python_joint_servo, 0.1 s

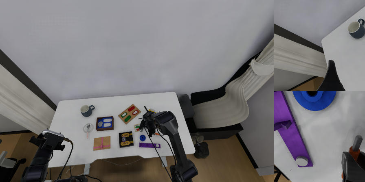R joints 20 136 -72 -10 44 -40, 308 -210 43, -19 -21 -96, 93 -34 -11, 12. L joints 3 31 -32 24 34 24, 221 357 424, 86 23 -45, -17 -72 -68, 55. Camera -44 -66 1058, 61 -4 -79, -9 -100 -2
right.servo_j([0.357, 2.381, -1.252, -0.181, 0.769, -0.706])
right.gripper.move(0.012)
left.servo_j([0.045, 0.537, -0.559, 0.416, 0.599, 0.415])
left.gripper.move(0.055)

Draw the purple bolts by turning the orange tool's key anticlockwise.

right.servo_j([0.351, 2.335, -1.323, 0.042, 0.828, -0.504])
right.gripper.move(0.000)
left.servo_j([0.025, 0.743, -0.584, 0.669, 0.301, 0.506])
left.gripper.move(0.039)
